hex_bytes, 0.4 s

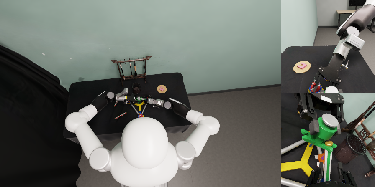R 12 1170 514, -82 38 42, 25 -42 87, 33. L -42 1099 479, 92 38 9, 10 0 -99, 34. Camera 1267, -2 90 44, 100 2 0

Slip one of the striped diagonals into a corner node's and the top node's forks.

7F67E08004B37FC87A834800800800800800800FFF
